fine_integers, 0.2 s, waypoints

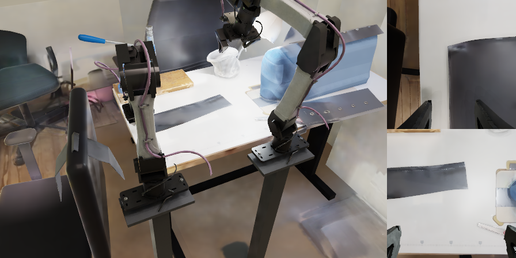R 276 -175 297, 43 0 -90, -1 -100 -1, 90. L 333 176 40, 33 -2 -94, 0 -100 2, 37. Camera -612 381 802, 69 -32 -65, -41 -91 0
27589,-17523,29679,-30610,213,-6872,8960,33328,17605,4005,30725,98,5268,3685

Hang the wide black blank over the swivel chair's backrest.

27585,-17528,29684,-30613,212,-6875,8960,34196,17898,3507,30957,315,5659,3742
